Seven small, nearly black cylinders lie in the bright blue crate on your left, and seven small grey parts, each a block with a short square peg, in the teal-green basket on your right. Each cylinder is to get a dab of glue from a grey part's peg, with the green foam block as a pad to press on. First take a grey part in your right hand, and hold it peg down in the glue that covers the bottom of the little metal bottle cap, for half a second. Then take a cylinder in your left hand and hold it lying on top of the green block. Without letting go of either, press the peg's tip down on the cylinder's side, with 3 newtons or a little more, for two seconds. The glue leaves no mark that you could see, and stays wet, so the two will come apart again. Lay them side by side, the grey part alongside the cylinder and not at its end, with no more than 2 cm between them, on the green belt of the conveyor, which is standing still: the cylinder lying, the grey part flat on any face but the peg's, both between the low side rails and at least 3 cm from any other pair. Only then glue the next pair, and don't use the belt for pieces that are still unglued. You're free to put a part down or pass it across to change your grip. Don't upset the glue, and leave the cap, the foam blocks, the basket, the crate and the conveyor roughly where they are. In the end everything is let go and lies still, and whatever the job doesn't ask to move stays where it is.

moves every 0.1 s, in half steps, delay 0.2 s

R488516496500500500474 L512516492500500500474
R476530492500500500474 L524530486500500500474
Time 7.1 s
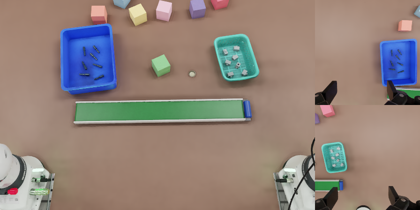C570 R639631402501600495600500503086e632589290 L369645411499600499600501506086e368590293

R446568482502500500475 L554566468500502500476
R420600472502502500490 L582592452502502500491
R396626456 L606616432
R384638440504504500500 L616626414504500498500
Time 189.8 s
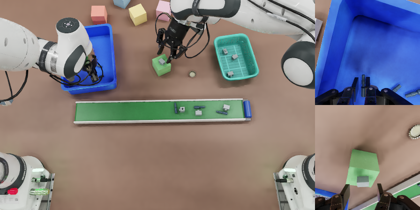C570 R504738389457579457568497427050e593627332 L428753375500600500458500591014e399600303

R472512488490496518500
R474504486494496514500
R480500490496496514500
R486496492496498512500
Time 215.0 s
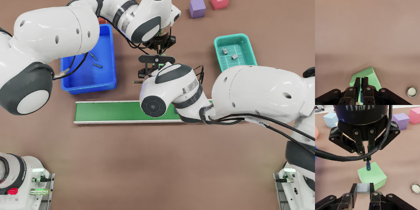C570 R497731372503573568600503493023e576611285 L497735397502600506600498504007e417620316

R518492444428546514490 L414454490
R512494442426550522490 L444464478
R508492438426550528490 L464470472
R506492434430550536490 L474474472
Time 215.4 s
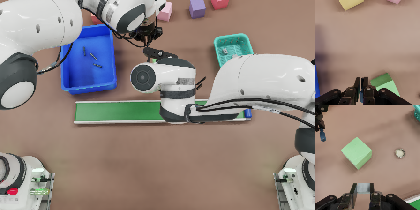C570 R500735361512594532593501463023e580609291 L485730402501600506600499504007e411615316

R506490432432552542490 L476476476
R508488430436550546490 L478474476
R510486430442550552490 L478474476
R514484434452546554490 L480474478
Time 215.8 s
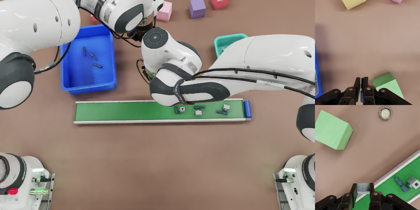C570 R498738354499600498579499438023e583609299 L484730401501600506600499504007e410614315

R518482436460544552490 L482478482
R520478440468538550490 L488486488
R520476444474534546490 L496494494
R520474450482530544490
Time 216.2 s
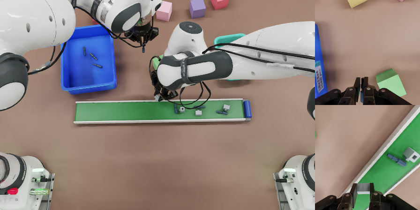C570 R497742346469592475558497419023e588607305 L482727399500600505600500504007e409611314

R518474456486528542490 L506506502
R518478462492522536490 L506508504
R520484470496518530490 L506506506
R518492480500510520490 L506510506
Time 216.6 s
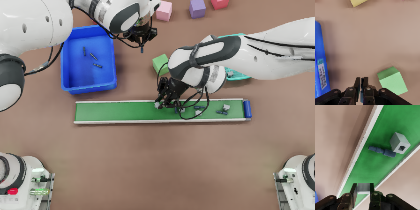C570 R497744339444578472541496409023e593606308 L481726398500600505600500504007e408610312

R516500486504504512490 L506512506
R510502490506498508490 L508516506
R506502494506496506490 L508520506
R504498496506496506490 L508518506
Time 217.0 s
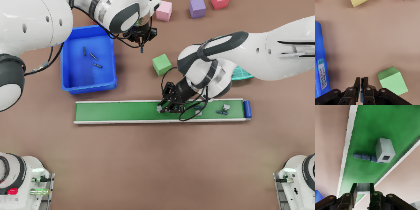C570 R499746336435572474533496406023e594606310 L480726398499600505600500504007e408610312

R502492500506496506490 L508514506
R500486502506496506490 L510510508
R500482502508496506490 L510508508
R498480502508496506490 L510508508
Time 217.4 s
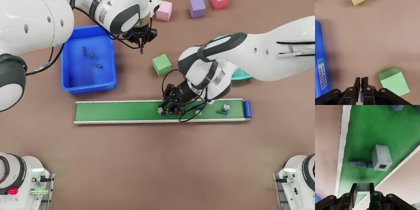C570 R500748335435572474533496406023e594607311 L480727398499600504600501504007e408610313

R498480502508496506490 L510508508
R500482502506496504490 L510508508
R502484502 L510506508
R502486502 L508504508
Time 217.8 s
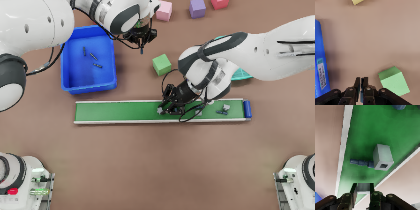C570 R500748335434571474535498406023e594607311 L480728397499600504600501504007e408611313

R502488500 L506502508
R504490498 L504500506
R504494496 L502498504
R506498494
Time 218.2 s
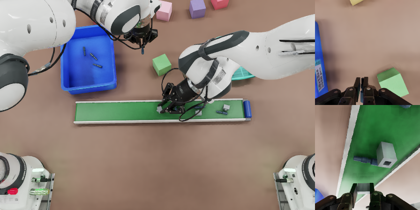C570 R499746336434571475535500406023e595607311 L481728398500600505600500504007e409611313

R506500494
R506502494
R502502496
hold
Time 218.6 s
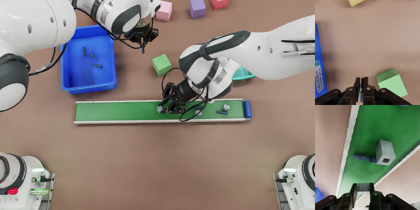C570 R500746336434571475535500406023e595606311 L482728399500600505600500504007e409611313

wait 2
R498504500
R498508500
R496514500
R496522500
R496526500
R494530500
R494532500
R494532502
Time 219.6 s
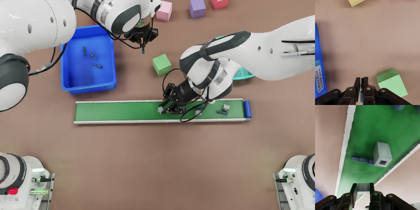C570 R500746335434571475535499406023e595606311 L482728399500600505600500504007e409611313

R492530502500498500517
R492526502500498502517
R490524504500500502517
R490522504500500502510
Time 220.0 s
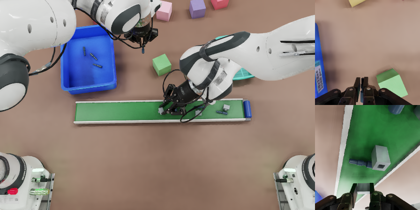C570 R501747335434571475535499406029e595607311 L481728399500600505600500504007e409611313

R490522504
R490520506
R488516508
R490510508
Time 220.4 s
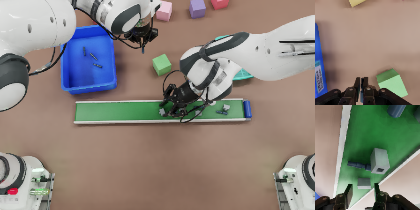C570 R501749334434571475535499406039e595607312 L481728399500600505600500504007e409611313

R494504506
R498498504
R502496502
R504494500
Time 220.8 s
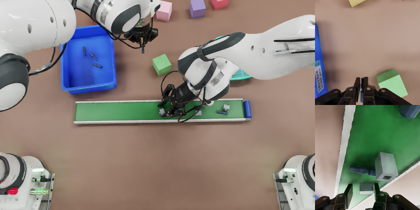C570 R499751335434570474535499406039e593609314 L481728399500600505600500504007e409611313

R504494498
R504486498
R504480498
R504460498
R506442500
R526426514508490496500 L504502482500498500492
R550416524514480490500 L506506464500496500492
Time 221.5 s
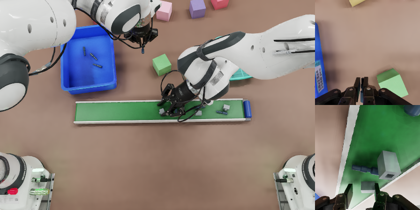C570 R499749336433570475535500406039e594608313 L481728399500600505600500504007e409611313

R596430550528462484500 L512516420500488500492
R632444570540448480500 L516520382500480500492
R660464587544434478500 L523524344500472500492
R672478591546426476500 L525524320500470498492
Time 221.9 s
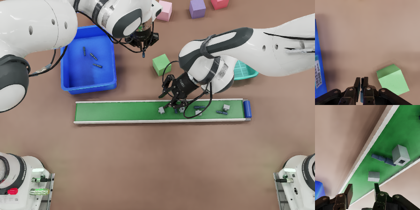C570 R503742343439576476547510412039e598604310 L482731393499600503600501506007e409611312

R674486595544420476500 L521524310502468498492
R672490595542414476500 L517524310502466496492
R670492593536410476500 L515522320502468496492
R664490597532408476500 L513520330502468496492
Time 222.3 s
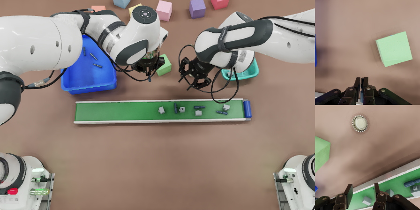C570 R526739361457588478577523440039e605600308 L488737367498600500598502519007e410607304

R662488603528406476500 L511518358502472496492
R660488607524406474500 L510518382502476496492
R660494609518406472500 L506516422504482494492
R658502611514406470500 L504514452504486494492
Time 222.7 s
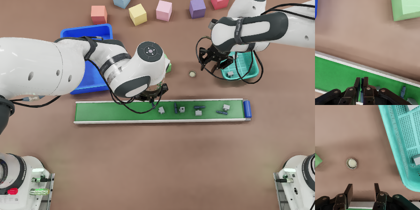C570 R550739377477596481597520487039e609600310 L490742341497600498595503531007e410603296

R642524603508414470500 L500504478504488494492
R628544594504424472500 L500498492504490496492
R594564568500444478500 L504492498504492496492
R566576546498462482500 L506490500504494496492
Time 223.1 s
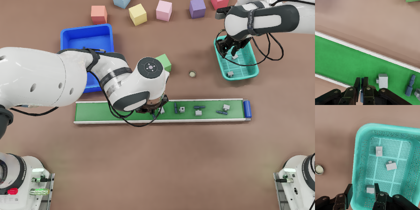C570 R572738393497599485594508534039e612601315 L490746333498600498593503536007e411603293

R542572526498478486500 L506490500504494496492
R528562516500488488500 L506490500504496496492
R522544510500492490500 L504492500504496496492
R520530506500494492500 L500492498
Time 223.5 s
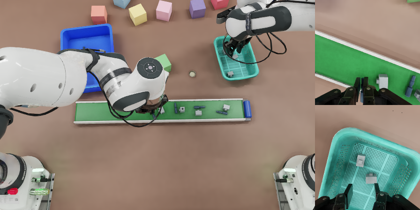C570 R580749399506599485586503551039e610607322 L491746333499600499593502538007e411603293

R520514508502496492500 L496494500
R518506508502496492500 L496496500
R518502508502496492500 L496498502
R518502506502496492500
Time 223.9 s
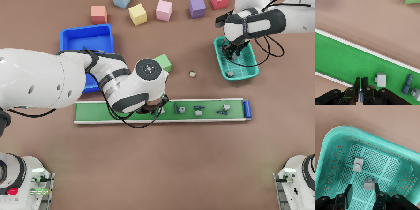C570 R580753399506599485586503551039e609610325 L491745333500600500592500539007e410602292

R518502506500496492500
R518502506500498492500
R516502504500500494500
R514502502
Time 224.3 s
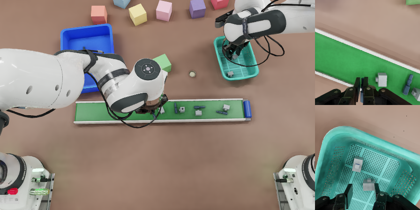C570 R581752400507599485585502553039e609610325 L491745333500600500592500539007e410602292

R508502500
R504500498
hold
hold
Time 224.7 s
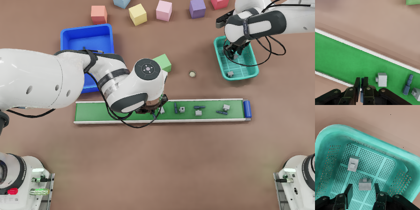C570 R583753400509599486585500553039e609610325 L491745333500600500592500539007e410602292

hold
hold
hold
hold
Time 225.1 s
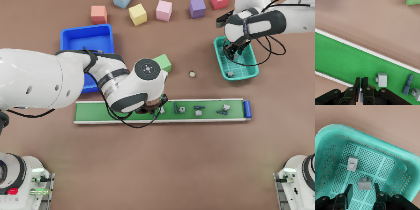C570 R583753400509598485585500552039e609610325 L491745333500600500592500539007e410602292

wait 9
L502502506
L504502510
L506504522500498500492
L506504534500496500492
L506512540
L506518540498494502492
R500500500 L506526530
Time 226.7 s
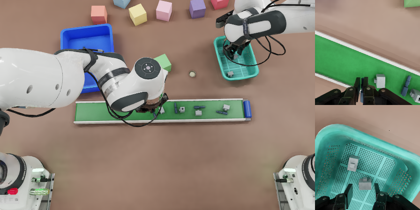C570 R582753400509598485585500552039e609610325 L491744335500600501592499539007e410602292

R502500502 L506532520
R502504502 L506532512
R502508504 L506530508
R502514506 L506524508
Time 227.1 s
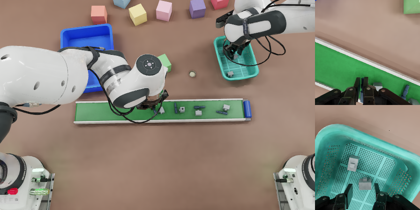C570 R582753400509598485585500552039e609610325 L491747338499600501591500541007e412604294

R502520508 L504520508
R502524508 L504514506
R502528510 L504510506
R500526512 L504508506498500498514
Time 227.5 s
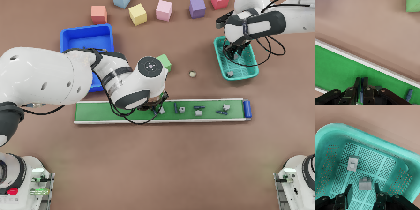C570 R583754400510598485585500552039e609610325 L491750338499600501591501541007e414606295

R500524514 L504506506498500498506
R498518514 L504506506498500498506
R498514514 L502504504
R498510514 L502496502
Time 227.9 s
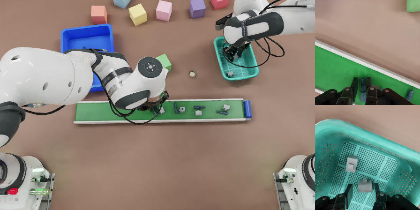C570 R583756399510598484585500552039e608611326 L491751339499600501591500541015e414606295

R498508514 L502488498
R498508514504500502461 L502470494
R500508512502500502461 L498456492
R502508508502500500462 L486430498496510500500
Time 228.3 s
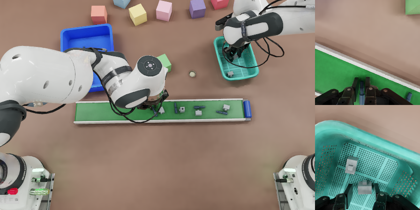C570 R583757400510598485585500552039e608612327 L492751340500600501591500541013e414606295

R502506504500500500476 L472408502496522502500
R502506500500500500477 L444404520496548502500
R502504500500500500477 L422408536496570502500
R502498500 L402434548498590502500
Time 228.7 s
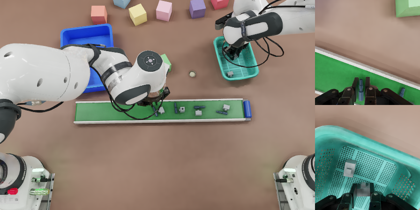C570 R583757401509598486585500552023e608612327 L492743343501600501595499531013e411604296

R502490500 L388458554498600504500
R502472500 L384476552500604504500
R502452500 L386484550500606504500
R488418496500492500490 L392484550500608504500
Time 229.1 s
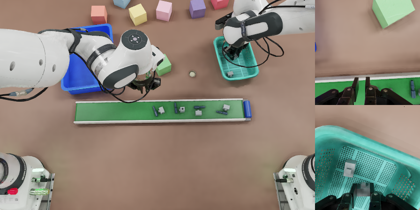C570 R583757401509599486585500552023e608612327 L480737354501600500598499482013e403600297

R478388490498484500490 L396482550502608502500
R438374478498458500490 L400480552502608500500
R402374468498434500490 L400480552502608500500
R360404457498408500490 L402480552504608500500
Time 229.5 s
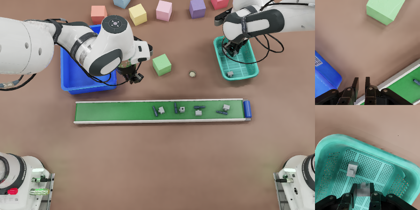C570 R579749403510599487582499557023e608610325 L465737365500600499574499432013e397599301

R336436451498392498490 L404480552504606500500
R324462453498384496490 L404480552504606500500
R324478457498380496490 L406482552502608500500
R324488467498380496490 L406482552502608502500
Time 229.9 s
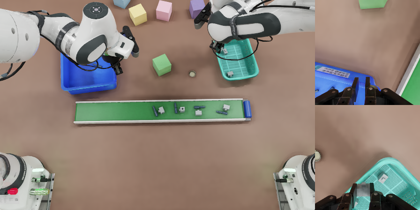C570 R555738398514599494545499589023e604608320 L452737377500600499526499403013e392598304

R324494475496380496490 L408482554502608502500
R328496479496382496490 L410480556502608502500
R328496481498384494490 L410480560502608502500
R348496483498398494490 L410484562502610502500
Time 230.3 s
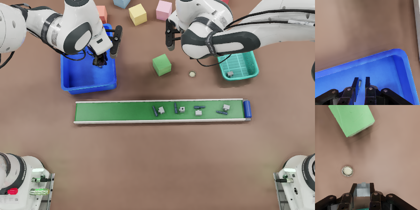C570 R531737393515599503493498600023e596611319 L439737386501600499477500403013e388598307

R364496486498410494490 L410486562500610504500
R402500490498432494490 L412500562500610504500
R432506494500448496490 L414514564498608506500
R466510498500468496490 L430542556498594506500
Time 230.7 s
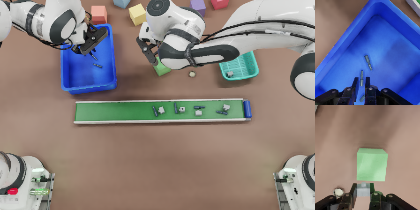C570 R507738389512599510446498584023e588619321 L425735397502600501428502431013e384599310

R486510496500480496490 L442566546496580506500e476540570
R494502496500486496490 L468580528496554504500e484542568
R494494496500490498490 L488584518498532502500
R494488496500492498490 L500570508500516502500
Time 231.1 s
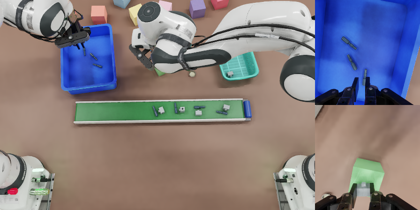C570 R502742389512599511434499575023e585624323 L412742406501600500403501475013e380602318

R494486496500492498490 L506554500500510502500
R494486496500492498490 L506532498500506502500
R494488494500492498490 L502516498
R496488494500494498490 L500504500
